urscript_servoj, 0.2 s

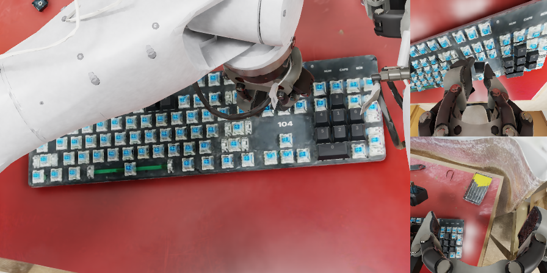R joints -88 -79 92 -126 -77 -3 63, 463 -242 194, 81 12 -57, 16 -99 2, 121. L joints 30 -100 -22 -57 43 49 -88, 382 -83 58, -3 0 -100, -17 -99 0, 12. Camera 112 -205 848, 26 24 -94, 10 -97 -22
servoj([-1.5356, -1.3715, 1.6016, -2.1928, -1.3516, -0.0550, 1.1048]) # right
rq_move(0) # right
servoj([0.5269, -1.7457, -0.3847, -1.0030, 0.7578, 0.8513, -1.5298]) # left
rq_move(229) # left

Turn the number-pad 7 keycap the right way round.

servoj([0.4675, -1.7357, -0.2943, -0.9969, 0.6531, 0.4879, -1.4998]) # left
rq_move(244) # left
